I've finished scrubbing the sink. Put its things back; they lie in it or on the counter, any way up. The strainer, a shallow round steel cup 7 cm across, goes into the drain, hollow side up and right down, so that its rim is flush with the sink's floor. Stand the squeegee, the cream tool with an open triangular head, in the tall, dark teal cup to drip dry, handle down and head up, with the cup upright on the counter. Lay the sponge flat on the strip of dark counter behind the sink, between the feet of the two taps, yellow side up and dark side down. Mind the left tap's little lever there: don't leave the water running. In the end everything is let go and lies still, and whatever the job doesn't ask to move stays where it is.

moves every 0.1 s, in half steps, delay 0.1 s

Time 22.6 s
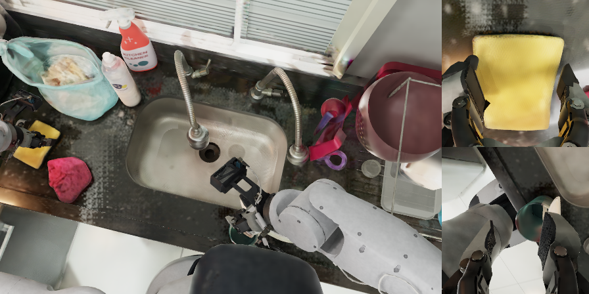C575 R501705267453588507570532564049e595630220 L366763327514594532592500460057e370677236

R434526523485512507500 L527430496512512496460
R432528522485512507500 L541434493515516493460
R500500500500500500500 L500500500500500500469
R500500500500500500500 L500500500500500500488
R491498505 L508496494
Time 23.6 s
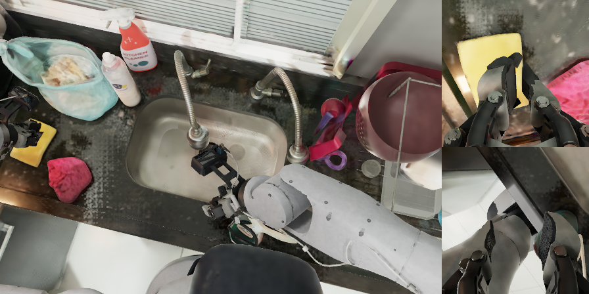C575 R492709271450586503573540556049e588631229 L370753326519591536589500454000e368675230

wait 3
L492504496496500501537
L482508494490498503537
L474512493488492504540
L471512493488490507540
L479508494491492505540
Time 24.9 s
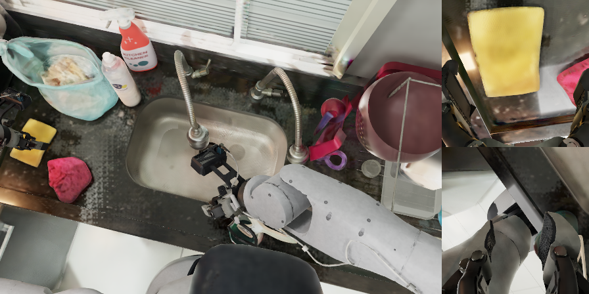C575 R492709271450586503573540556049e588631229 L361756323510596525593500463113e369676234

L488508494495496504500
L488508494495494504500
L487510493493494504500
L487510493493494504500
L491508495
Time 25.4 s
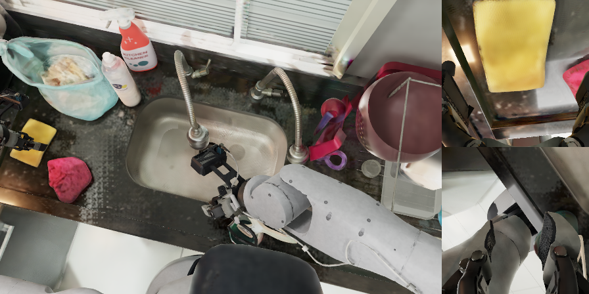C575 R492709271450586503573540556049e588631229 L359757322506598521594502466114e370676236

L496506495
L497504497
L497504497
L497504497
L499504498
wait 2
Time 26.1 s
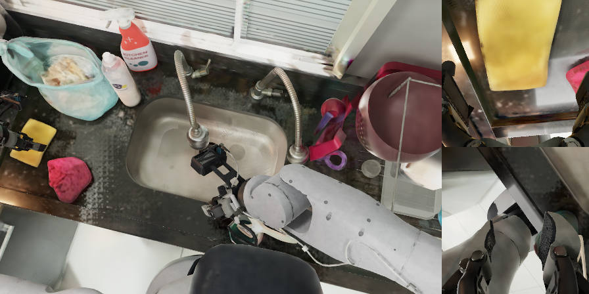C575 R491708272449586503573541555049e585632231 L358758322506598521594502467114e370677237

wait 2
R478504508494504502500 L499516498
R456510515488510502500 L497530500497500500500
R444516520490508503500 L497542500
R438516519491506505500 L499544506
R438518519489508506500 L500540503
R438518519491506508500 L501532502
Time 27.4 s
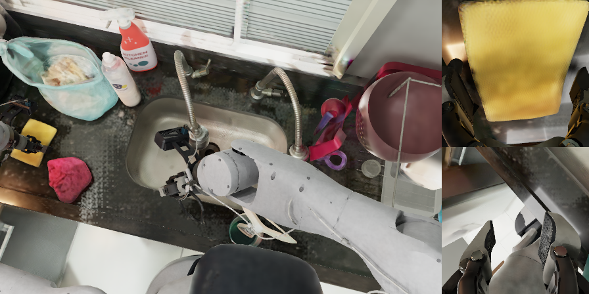C575 R464715282442581498575555538049e568640246 L358771323506598519595501468093e372679242

R478508505497502503500 L500502500500500500460
R487504503 L502502499500500500460
R493502504 L502502499500500500460
R496500501 L502480499
L502458499
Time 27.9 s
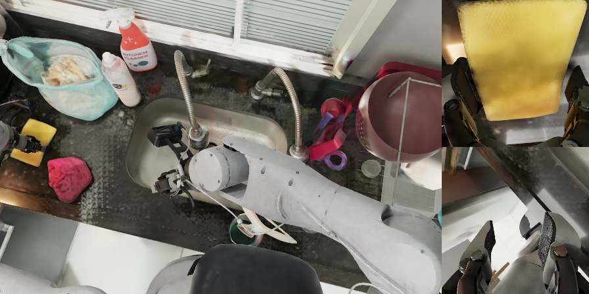C575 R461715282441580497574556536049e565642248 L358770322505598518595501468093e371679241

L507436505504504499490
L513428507507506496490
L527430501512512496490
L536434497516516495490
L548446492518520493490
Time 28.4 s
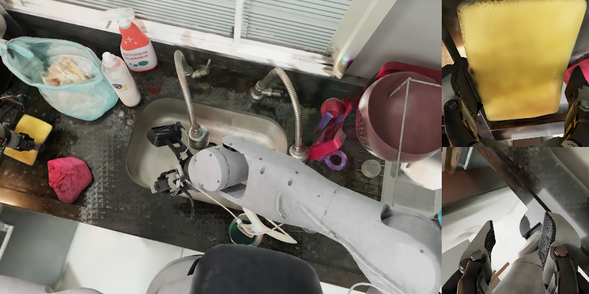C575 R461715282441580497574556536049e565641248 L363754321510596525591501459093e369676231

L555454489519524492490
Re493492495 L561462484519526492490
Re493492495 L561466484522524492490
R503502503 L564472484521524494490
L566474480519524492490e499478454
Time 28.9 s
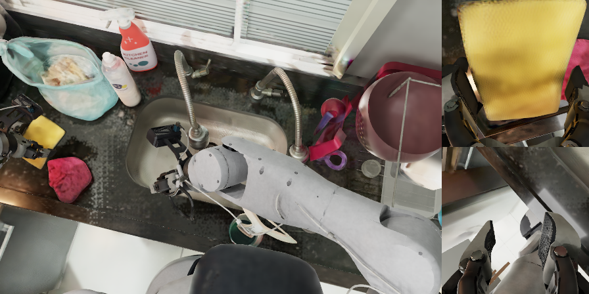C575 R461715282441580497574556536049e565641247 L377746317522590537582504442093e367673219

L568478478519524492490e501476458
L561482474516524495490
L564486474516524495490
L566488477518524493490
L568490476519524492490
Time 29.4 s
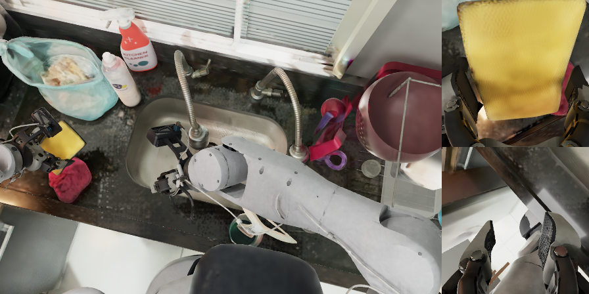C575 R461715282441581497574556536049e564641247 L395742311538581545566511426093e368670209

L568490476519524492490
L568492473518524493490
L569492474516524492490e505490478
L568492473518524490490e505488483
L564494471518524493490
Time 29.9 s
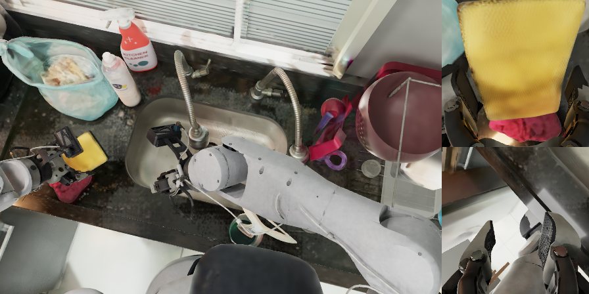C575 R461715282441580497574556536049e564641247 L411740306552570548552519416093e368670203

L566494470515524493490
L568492473516524492490
L567490474518524490490
L565490473516526492490
L566490470516526492490e499492506
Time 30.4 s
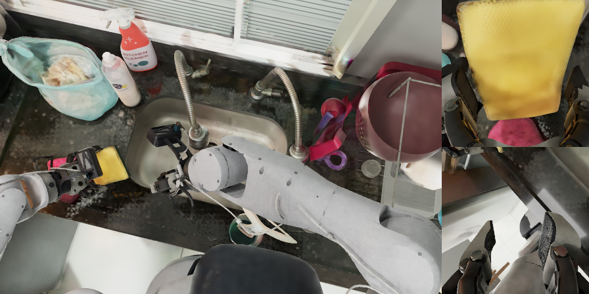C575 R461715282441580497574556536049e564641247 L429738298568558544532530410092e369670201

L568488470518528490490e499490508
L547496475511520494490
L542494479511518494490
L546492478512520493490
L549492478512518493490
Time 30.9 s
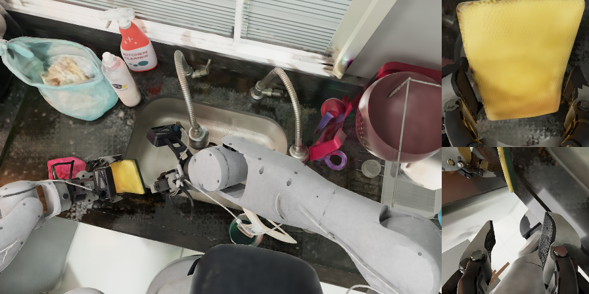C575 R461715282441580497574556536049e564641247 L440737292579550537518539410092e369669202

L528494487507510496490
L524494488505510496490
L525494490507512496490
L525494490507510496490
L521494491506508498490
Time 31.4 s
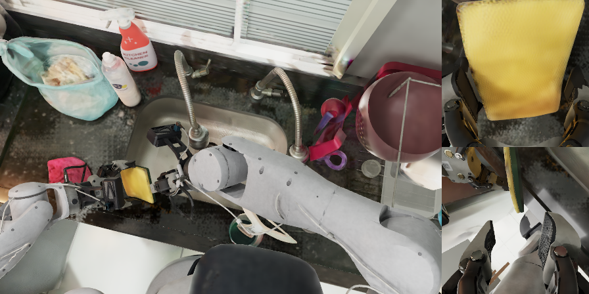C575 R461715282441580497574556536049e564641247 L446736289583545532511543411092e368670204

L516494492505508496490
L515494493505506496490
L512496496504504499490
L513496494504506499490
L516494495503506497490
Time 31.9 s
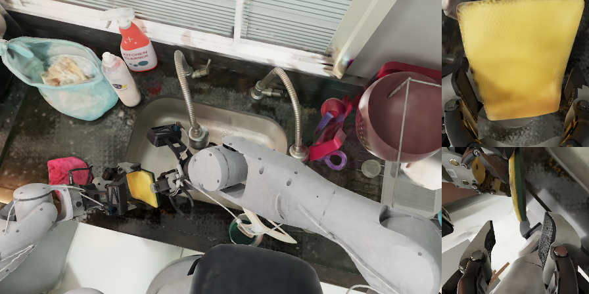C575 R461715282441580497574556536049e564641247 L449736287585543530508546412092e368670205

L510496497
L504496499
L503496500
L503496500
L503496500
L503496500
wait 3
R493520498504494499500
R485538497509486498500
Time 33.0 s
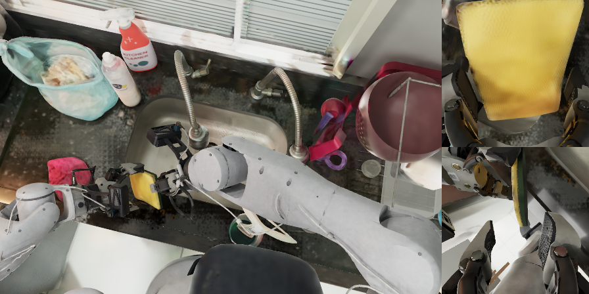C575 R460717282441581497573555540049e563642248 L451735287586542529507547412092e368671205

R478546495506490498500
R475540497
R479530496
R485522497
R492512499500498500460
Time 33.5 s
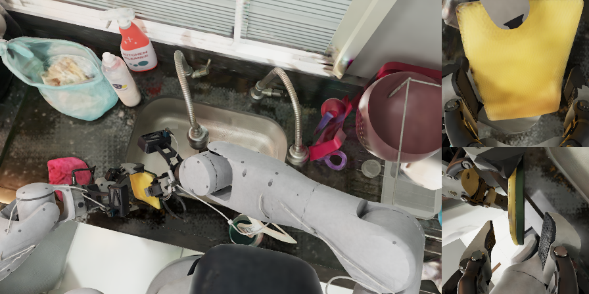C575 R456725281442581497572554543043e559645250 L451735287586542529507547412092e368671205

R497506500502498499460
R501504502502500499464
R500502500500500500483e504508505
R499500498500500500486e507510505 L500500500500500500530
R499500498500500500486 L500500500500500500530
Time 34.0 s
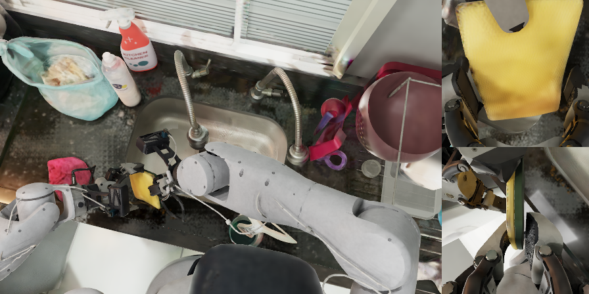C575 R456726282442582497573553543014e558646251 L451735287586542529507547412095e368670205

R499500498500500500488 L500500500500500500524
R499498498500500500489 L500500500500500500507
R504498502497508503489 L488492492503506500500
R508498504497518505489 L479484484504510502500
R513498507495528507490 L483488485514500499500
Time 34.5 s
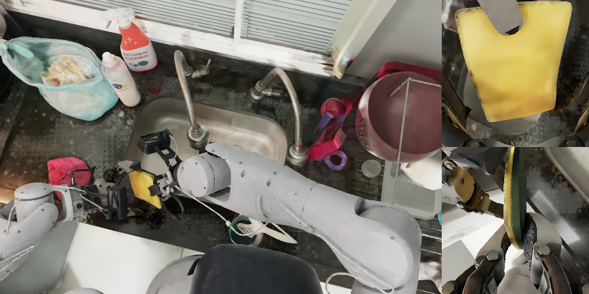C575 R456725282441580500574555538013e561646251 L449733285587542525503548412120e369670203

R514498504494532508490 L497492484523490494500
R515498506495532509490 L509500472525486490500
R515498506495532509490 L513504471525486487500
R515496506492532509490 L514510470523486484478
R514496504492532509490 L513512469523486484478
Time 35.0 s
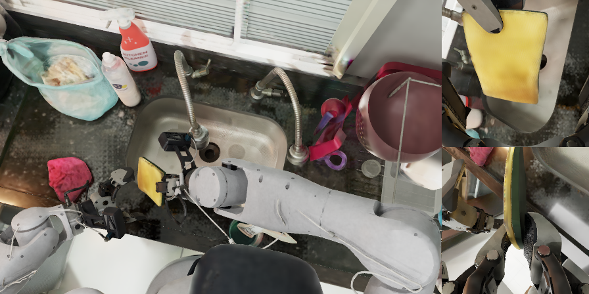C575 R459725285436575515577563509013e569648251 L451732280586522546520570431107e370669195

R515496506494532508490 L510512468522486482464
R514498504494532508490 L510510471520486481476e494506515
R512496506494532508490 L504510476519486479465e490514529
R511496504494532508490e508492494 L499512477518488478476
R511496507495532509490e502488493 L495506491518488478480
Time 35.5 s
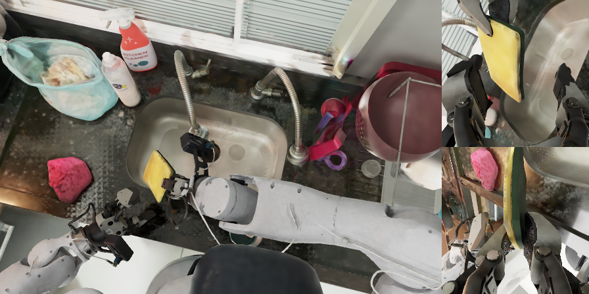C575 R462723287437571530570569482013e574649250 L452732275581494559542577451056e370673197

R513498510495532507490 L494502499517488476491
R509500505495524504490 L495500507512490483495
R504498502498514504490 L498502507507494489500
R504498502498512504490 L498496510505496491500e504532489
R504498502497512503490e493488495 L498498510505496491500e507536477
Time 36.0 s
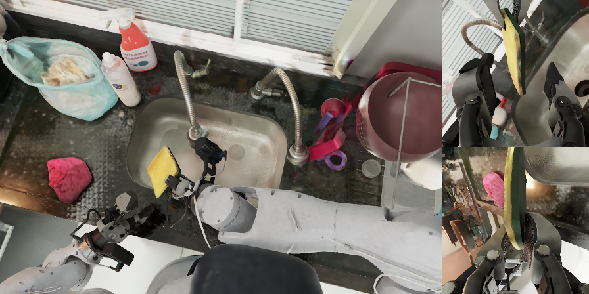C575 R464723289440570539563571469013e574648250 L451731276575479563554574460049e368681202

R503498503498512504490e489484493 L493494513508494491500
R504500505500508500490 L495496509506496492500
R503504500 L498500504e506518482
Le506510482
L497502503
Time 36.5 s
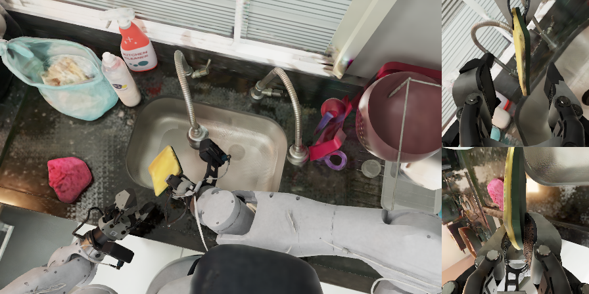C575 R464723289441570542560572464013e573646249 L450730278572472563559573465049e369686199

hold
L498504501
hold
hold
hold
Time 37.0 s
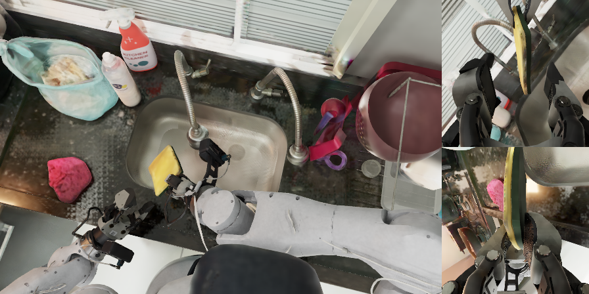C575 R464723289442570542560572464013e572646249 L450731279572473564559573465049e370688199

hold
L516498513497500500500
L533496525
L541486528
L538484528e504530505
L529486523e506528492
Re494486492 L518486519
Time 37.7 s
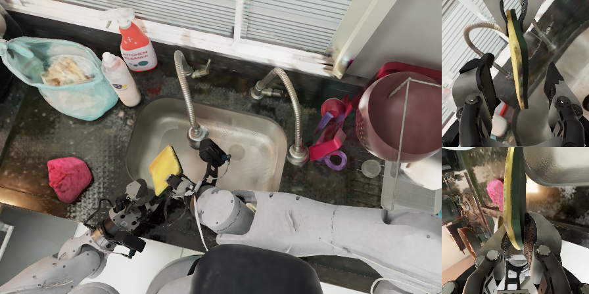C575 R464723289442570542560572464013e572646249 L458729285572473564559572464049e369691202

Re491484492 L512492508499500498460
L507494502499500498460
L504496499500500500463
L503498497500500500482e502506490
R500498500500500503528 L503498497500500500487e504506489
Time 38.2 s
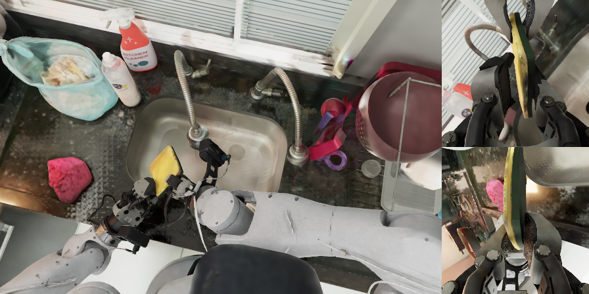C575 R464723289442570542560571464013e571644248 L459729286571474565559572464014e370693202

R500496500501500502528 L502498499502502499487
R503498500500500500521 L502498499502502499487
R502502499499500498505
L491518518499494508490
L484534534498488517490
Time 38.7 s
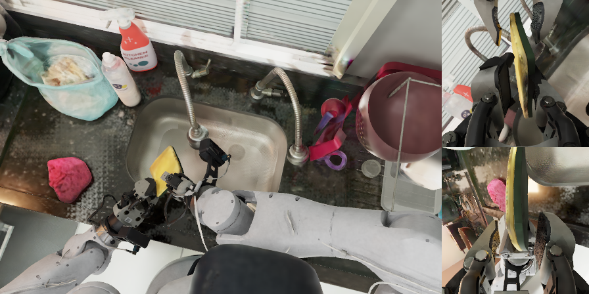C575 R464723289442570542560572464039e572643247 L459730287571475566558573465014e370694202

R514484489 L486548540499488524490
R529468479e527466470 L492554538497490528490
R541452477502494499500e540458454 L511558527498494533490
R546446481503490495500 L531558516501496536490e504526517
R558456499504482489509 L547550513502496534490e510542510
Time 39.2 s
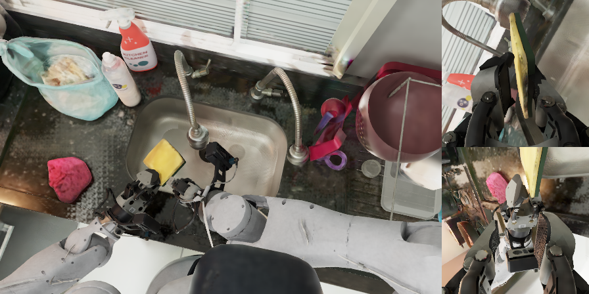C575 R473715284441572537565569468041e579638241 L460746295569499572535588468014e371699207

R561466512503474487509 L555536517505494532490
R566488534500474484516 L561520525507494528490
R567502544500474482511 L565512529509492524490
R565516542499476480516 L566504534509490521490
R562524538498476481511 L567504535508490519490
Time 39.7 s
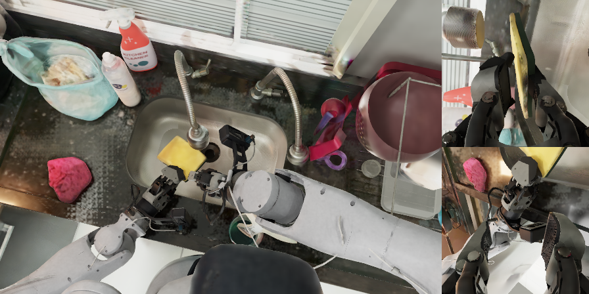C575 R487714289445580524580559487061e586637236 L473753301562512577514595474014e378713208

R561530530497476484516 L566502539505490516490
R561536525497478484511 L564506541504488515490
R562540516496478483516 L563510542505486516490
R561540512496478483511 L564512543504486517490
R560542508496478483516 L566510539501488514490
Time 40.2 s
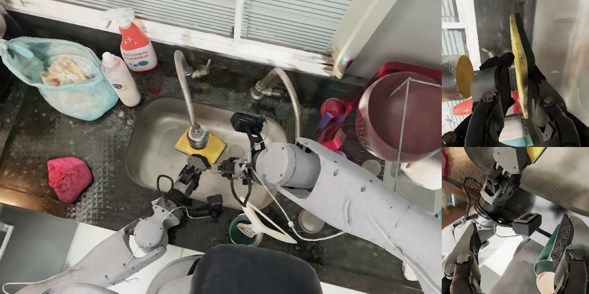C575 R504724294455589509589544507087e586638238 L489757312548520585498598478014e396734213

R561542505496478483511 L569506537501488514490
R561542499495476481514 L563502542503488513490
R560542495495474481509 L560494549505488509490
R558540486495472481505 L542496561507488505490
R559538478495470481500 L532498567506490501490
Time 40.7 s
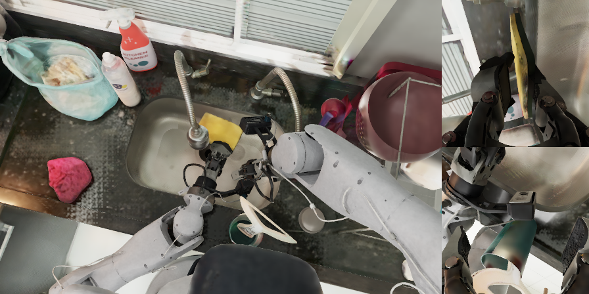C575 R519734291470595496591530529103e584639240 L502758324536521591491598481014e415744223

R556534470494470479500 L518504573503488500490
R553532464494470479500 L514502574504488499490
R543524467495472484500e500504503 L511504576504486499490e547500557
R534520472494476487500e503506503 L508506576503482497490e551496559
R528518474496480488500 L512504575503482497490
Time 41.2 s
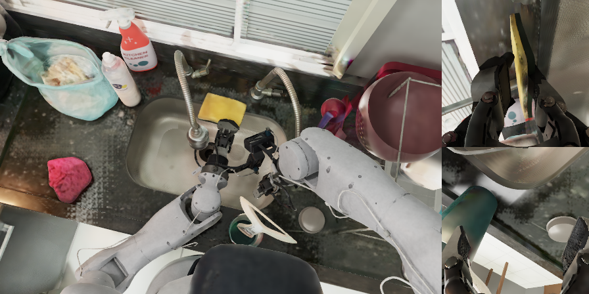C575 R531741284487598486585518550103e582639240 L504760343523518596495598482014e428746233

R519514482498486491500 L513504551502488499490
R529518479496480488500 L513508551500494500490
R543524473496472483500 L515514563
R548532471495468478500 L513510557
R548530471495466478500 L510506544500498500490
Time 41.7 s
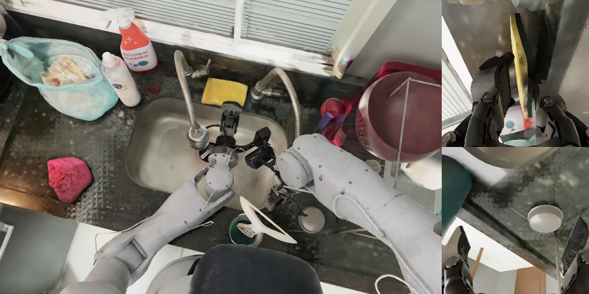C575 R540746278503598483575510565103e580639241 L506763355519518597496598483014e436745241

R547530472494466479500 L509504526
R547530472494468479500 L508502516e505490522
R527520483497482487500 L506500508e497492518
R523518484497484490500 L505500503
R529518484497478487500e496506508 L504498502
